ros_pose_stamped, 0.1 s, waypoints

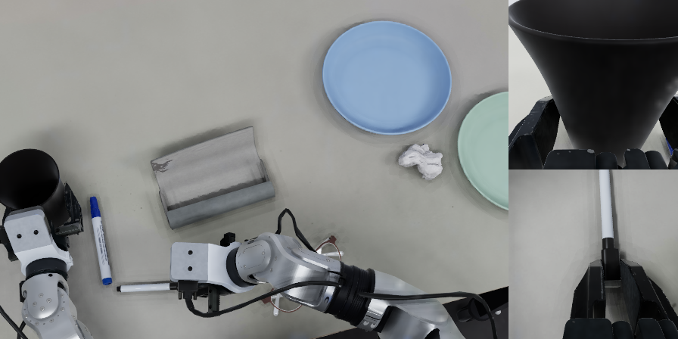R 284 115 14, 11 65 -75, 98 -18 -1, 13. L 434 288 56, 97 3 -24, 4 -100 0, 69. Camera 70 70 939, 36 -8 -93, -21 -98 0
right_pose: {position: {x: 0.2842, y: 0.1149, z: 0.0137}, orientation: {x: -0.721, y: -0.595, z: -0.269, w: 0.231}}
right_gripper: {position: 0.0134}
left_pose: {position: {x: 0.4341, y: 0.2880, z: 0.0560}, orientation: {x: -0.787, y: -0.016, z: -0.617, w: 0.010}}
left_gripper: {position: 0.0686}

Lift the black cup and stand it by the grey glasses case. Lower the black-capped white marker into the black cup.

right_pose: {position: {x: 0.2843, y: 0.1147, z: 0.0163}, orientation: {x: -0.722, y: -0.594, z: -0.270, w: 0.229}}
right_gripper: {position: 0.0000}
left_pose: {position: {x: 0.4344, y: 0.2879, z: 0.0594}, orientation: {x: -0.784, y: -0.016, z: -0.620, w: 0.007}}
left_gripper: {position: 0.0276}
